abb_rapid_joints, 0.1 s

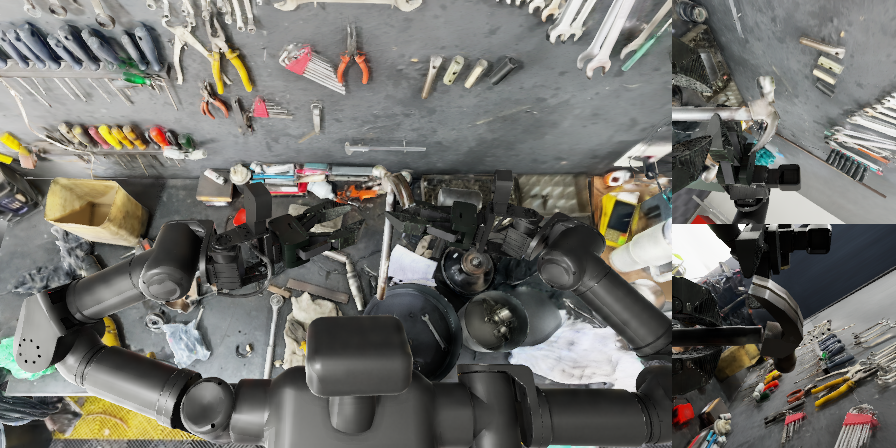R joints 3 -93 -11 -131 -117 20 31, 366 -78 496, 21 97 -9, 84 -23 -50, 18. L joints 98 107 132 -144 144 27 29, 340 -8 539, 45 -84 -29, -74 -54 41, 45. Camera 55 19 1273, 34 1 -94, 1 -100 -1
T_ROB_R: MoveAbsJ [2.7,-93.4,-10.8,-131.3,-117.5,20.2,30.8], vmax, fine, tool0;
T_ROB_R: g_MoveTo 18.3;
T_ROB_L: MoveAbsJ [98.2,107.1,131.9,-143.9,144.5,27.2,29.1], vmax, fine, tool0;
T_ROB_L: g_MoveTo 44.8;

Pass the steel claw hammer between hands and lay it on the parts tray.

T_ROB_R: g_MoveTo 0.0;
T_ROB_L: g_MoveTo 44.6;
